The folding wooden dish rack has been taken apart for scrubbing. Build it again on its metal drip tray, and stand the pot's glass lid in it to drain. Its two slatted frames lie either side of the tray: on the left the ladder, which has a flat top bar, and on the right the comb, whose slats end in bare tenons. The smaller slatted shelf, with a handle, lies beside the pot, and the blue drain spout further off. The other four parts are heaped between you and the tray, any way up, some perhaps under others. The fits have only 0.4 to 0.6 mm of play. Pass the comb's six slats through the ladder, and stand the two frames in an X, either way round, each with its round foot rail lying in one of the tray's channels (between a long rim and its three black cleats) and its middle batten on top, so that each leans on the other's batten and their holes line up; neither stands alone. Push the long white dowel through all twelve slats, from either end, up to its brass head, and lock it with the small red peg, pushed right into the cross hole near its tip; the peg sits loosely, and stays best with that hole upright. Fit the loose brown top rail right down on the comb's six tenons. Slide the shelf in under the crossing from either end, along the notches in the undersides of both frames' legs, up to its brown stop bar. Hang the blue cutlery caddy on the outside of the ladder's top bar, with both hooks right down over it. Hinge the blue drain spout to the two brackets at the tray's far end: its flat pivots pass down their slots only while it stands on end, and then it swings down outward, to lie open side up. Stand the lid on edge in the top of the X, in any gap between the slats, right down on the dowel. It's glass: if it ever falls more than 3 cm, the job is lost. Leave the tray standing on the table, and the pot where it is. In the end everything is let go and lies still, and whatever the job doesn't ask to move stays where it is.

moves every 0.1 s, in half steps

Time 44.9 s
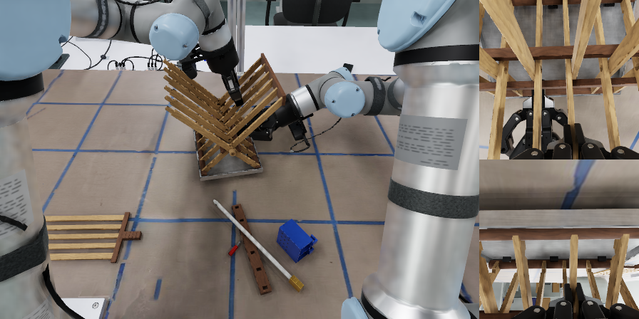C546 R500635407413546483520501402007 L503615417530595508482498598007

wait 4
R500502500 L500500500
R500502500500500498494 L500502500
R500504500
R500504500
R500504500500500498516 L500502500500500500516
R500502500500500498516 L500500500500500500516
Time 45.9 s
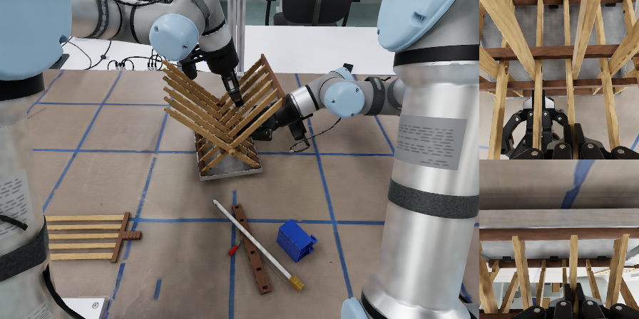C546 R500635407413546483520501402007 L503615416530595507482498598007

R502502502500500498516 L500498500500500500516
R502502502500500498516 L500498500500500500516
R502502500500500498510 L500498502500500500510
R502500500 L500496502
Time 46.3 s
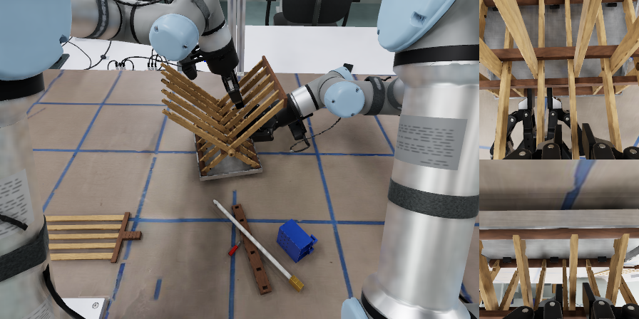C546 R500635407413546483520501402023 L503615416530595507482499598022

R530486505 L490468500
R556470510 L482440499
R589454518 L474412489
R615440523 L470388483
